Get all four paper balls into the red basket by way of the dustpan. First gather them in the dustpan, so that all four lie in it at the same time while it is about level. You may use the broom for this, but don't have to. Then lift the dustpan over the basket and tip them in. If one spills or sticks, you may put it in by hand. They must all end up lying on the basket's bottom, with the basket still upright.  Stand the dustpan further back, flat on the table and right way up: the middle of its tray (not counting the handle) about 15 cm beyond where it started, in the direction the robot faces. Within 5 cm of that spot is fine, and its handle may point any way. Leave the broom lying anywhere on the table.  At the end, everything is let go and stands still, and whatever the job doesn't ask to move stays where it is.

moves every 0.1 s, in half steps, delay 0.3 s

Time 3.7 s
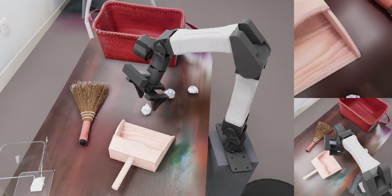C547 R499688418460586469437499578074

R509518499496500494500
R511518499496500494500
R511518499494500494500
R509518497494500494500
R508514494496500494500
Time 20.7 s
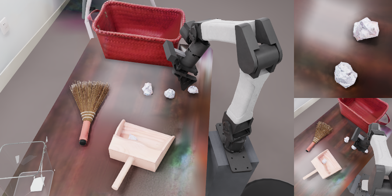C547 R531692447452587489486504599050

hold
hold
hold
R477514499502500501523
R459526497502500501523
R466528487496500499511
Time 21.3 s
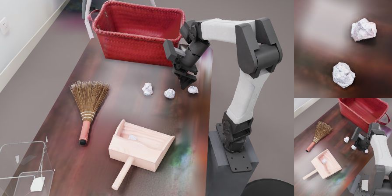C547 R531692447452587490486503599050

R474544470487500494500
R482552471487502494500
R483556469487500494500
R489554465485500493500
R494546466488500492500
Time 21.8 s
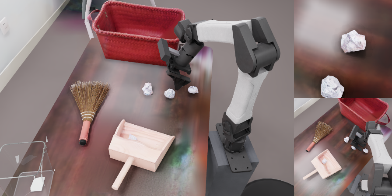C547 R524693451449586496486497599073

R500544468490500492500
R502544469490500492500
R504546468488498492500
R503546467487498494500
R503544467489498494500
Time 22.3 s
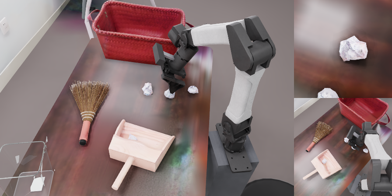C547 R520698451449586496487497599073

R504540468489498494500
R505534466489498494500
R506530468489498494500
R506528468489498494500
R508528469490496492500
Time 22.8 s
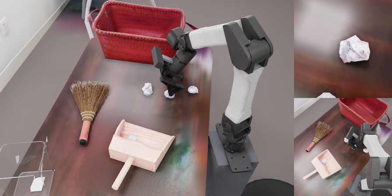C547 R519701451449586495487498599073

R508528469490496492500
R506524475491498495500
R505512485
R503504492
hold
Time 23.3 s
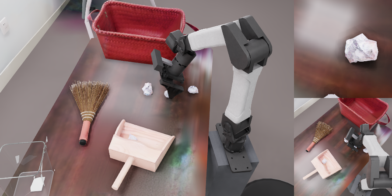C547 R520704448451587492487501599073

hold
R501500498500500500460
R501500498500500500460
R501500498500500500460
R500498500500500500473
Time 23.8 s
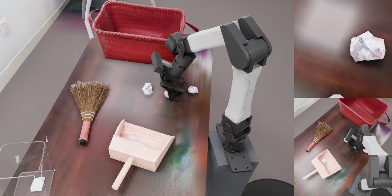C547 R520705447452587491486502599065

R500498500500500500482
R499498502500500500483
R500498500500500500483
R499498502500500500483
R496470492502496501490
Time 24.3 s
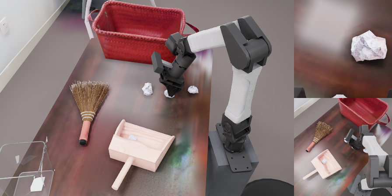C547 R520705446452587491486503599027

R494442485501492503490
R479420468506478508490
R458402463513464519490
R447412451515456524490
R447432444511452525490
R458452461510462522490
R459462457508462521490
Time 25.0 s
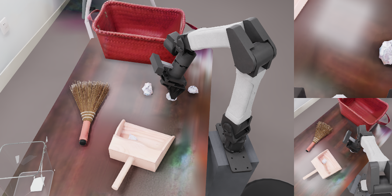C547 R522699437457588481479511597027

R459464446506460521490
R466468451504466518490
R468476445502464520490
R471482436500462519490
R477486442499466515490
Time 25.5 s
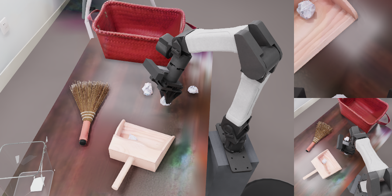C547 R514693424457585469452507588027

R477486437497464514490
R472488432497462516490
R475488441497468516490
R477490436495466515490
R475492430495462515490
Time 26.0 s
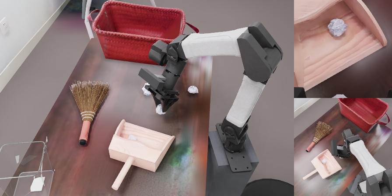C547 R510692412461582459434506575027

R478492440496466513490
R477498437494466513490
R475504435492466510490
R477506437492468510490
R477516450493474508490
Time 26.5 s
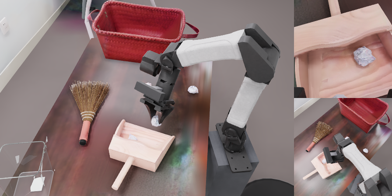C547 R506691399467579448419504558027

R478522463495480509490
R484528465494482506490
R489526469494486506490
R490516478496490507490
R491514482496492505490
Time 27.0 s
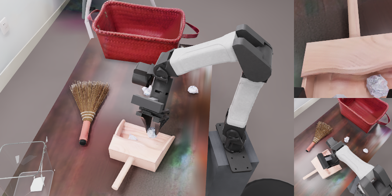C547 R503694389475577441410504543027

R490514486496496505490
R491516489497496503490
R494516487
R494516487
R494518487
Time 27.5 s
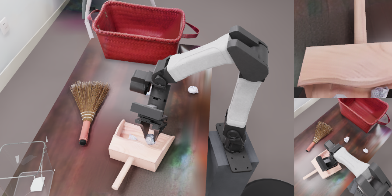C547 R502698386477576439408503539027

R497512491
R498508493
R497502495
R497502497
R497502497
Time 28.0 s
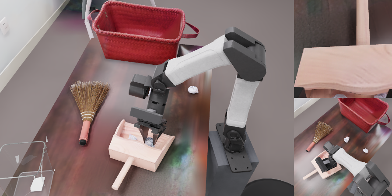C547 R501701384477576439407503538026

R497502497
R497502497
hold
hold
hold
hold
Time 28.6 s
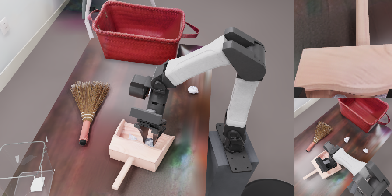C547 R501701384477575438407503538026

hold
R500500500500500500526
R500500500500500500526
R500500500500500500521
hold
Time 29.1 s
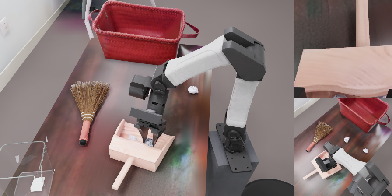C547 R501701383477575438407503538026

hold
hold
R503474509
R507446517
R506422546503508503500
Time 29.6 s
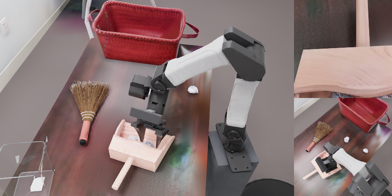C547 R501701383477575438407503538052

R484402579509518516500
R478414598514526521500
R484436600517530518500
R492458582515524511500
R498468583515526505500
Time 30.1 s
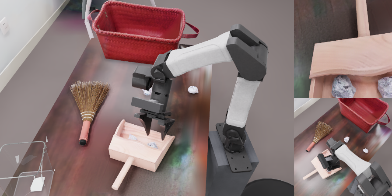C547 R505694389478575438411511545052

R499468592518532504500
R496468581516528503500
R501472585515532501500
R501474591515534499500
R500478582515530499500
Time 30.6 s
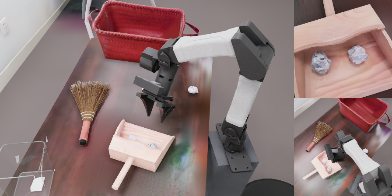C547 R506691404465577447422507562052

R499482586513532498500
R501488593512536496500
R501488585512532496500
R503488587513534494500
R503486594513538494500
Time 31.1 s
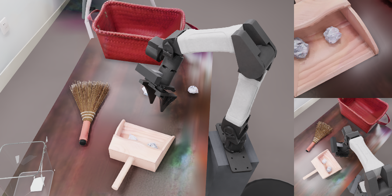C547 R507689417457580458436506576052

R503486585512534496500
R506488589511536493500
R506488590509536492500
R505488586510532495500
R508488578510530495500
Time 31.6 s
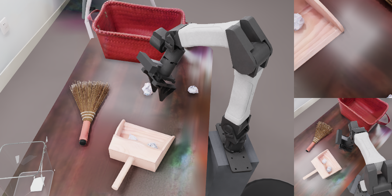C547 R508691431453583470454506588052

R506488570510528495500
R503486568510526495500
R504486563508524494500
R503484554508518496500
R503486549509516499500
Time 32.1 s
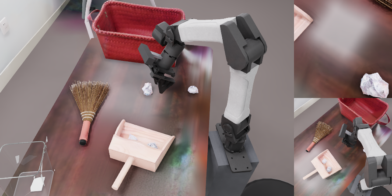C547 R509692442451585480470506595052

R502488545509514499500
R501488542509514499500
R501488542509514497500
R502488545509514499500
R502486545509512499500
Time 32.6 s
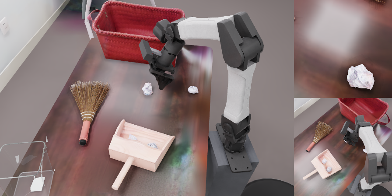C547 R510693447452586484479506597052

R502484539509510499500
R499482534509508499500
R499482529508506501500
R499482529508504501500
R499482527508504501500
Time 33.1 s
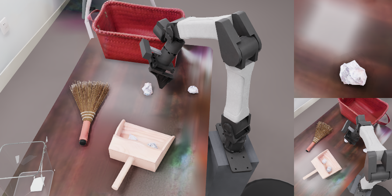C547 R510694451452587486484507599052

R499482527508504501500
R499486521506504500500
R500492513
R501498504
hold
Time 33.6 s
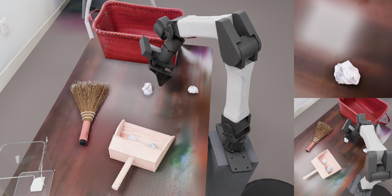C547 R510692453452587489485504599052

hold
hold
R478514497500500500521
R458526494500500500521
R462524494500500500510
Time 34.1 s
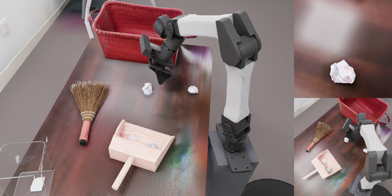C547 R510692454452587491486503599052

R461528485
R465526491
R468530489
R473532485
R480524485
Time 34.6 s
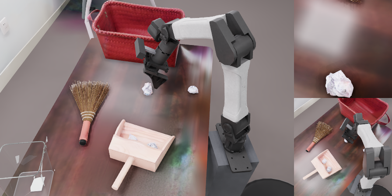C547 R505696455452587492487502599073

R486524485
R491524484
R491526484
R494530479497496497500
R495532477495496496500
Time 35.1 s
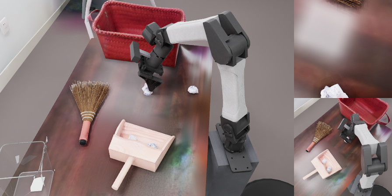C547 R500700456451587493488501599073

R497532476495496496500
R502528475495496496500
R504524474496496494500
R504522474496496494500
R504522474495496496500
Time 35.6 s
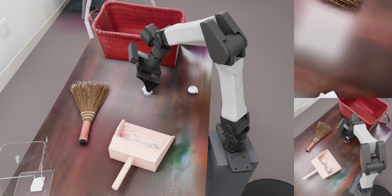C547 R498702456450587494488500599073

R504520474495496496500
R504522474495496496500
R503516480495498496500
R501508490
R501504496
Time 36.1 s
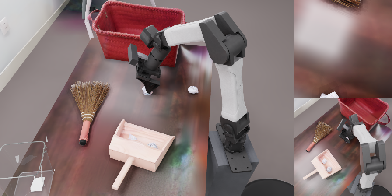C547 R498703455451587493488501599073

hold
hold
hold
hold
R500498500500500500460
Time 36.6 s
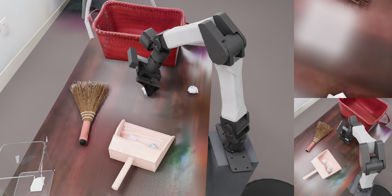C547 R498705453453588491487503599073

R500498500500500500460
R500498500500500500460
R500498500500500500473
R500498500500500500477
R500498500500500500477
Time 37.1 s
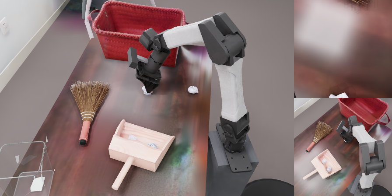C547 R498705453453588491487503599035

R500498500500500500477
R501470492499496502490
R501442484501492503490
R499420458501478509490
R487394443508464520490
R482398433510454527490
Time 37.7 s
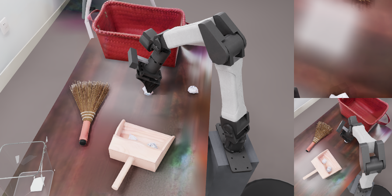C547 R500705451455589489487506599033

R485420423510450528490
R494454435504460520490
R503474427501460517490
R504476423501458517490
R503474434501462517490
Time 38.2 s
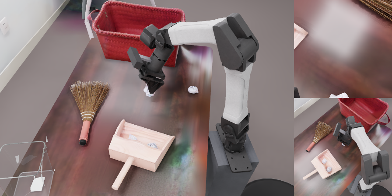C547 R501693438454586479468506594033

R500472430500460519490
R502478425500458519490
R502480431501462517490
R501480429498462518490
R502482425498460518490
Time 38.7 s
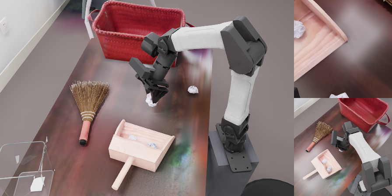C547 R503693424456583466447507585033

R504484432497464516490
R503486427496462518490
R501490427496462518490
R502488431496466518490
R500498443497472516490
